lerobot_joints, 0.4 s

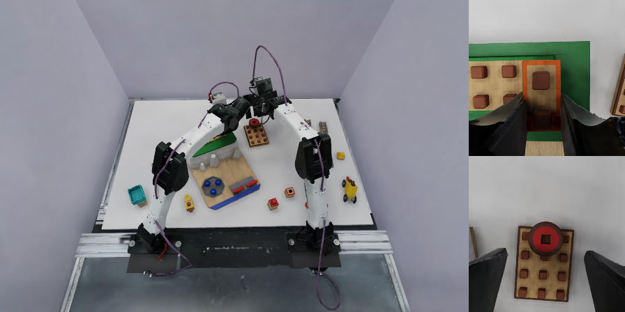R joints 21 129 117 -33 4 3, 549 -105 137, 69 19 -70, 27 -96 0, 76. L joints -38 127 121 -60 -39 -55, 442 59 148, 64 30 -71, 43 -90 1, 31. Camera -173 14 950, 51 -2 -86, -1 -100 1
{"right_j1.pos": 20.6, "right_j2.pos": 129.1, "right_j3.pos": 117.1, "right_j4.pos": -33.3, "right_j5.pos": 3.6, "right_j6.pos": 3.5, "right_grip.pos": 84, "left_j1.pos": -37.5, "left_j2.pos": 127.1, "left_j3.pos": 121.4, "left_j4.pos": -59.7, "left_j5.pos": -39.0, "left_j6.pos": -55.1, "left_grip.pos": 35}

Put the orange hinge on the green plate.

{"right_j1.pos": 20.6, "right_j2.pos": 129.1, "right_j3.pos": 117.1, "right_j4.pos": -33.3, "right_j5.pos": 3.6, "right_j6.pos": 3.5, "right_grip.pos": 84, "left_j1.pos": -36.9, "left_j2.pos": 125.7, "left_j3.pos": 120.7, "left_j4.pos": -59.2, "left_j5.pos": -38.2, "left_j6.pos": -54.7, "left_grip.pos": 20}
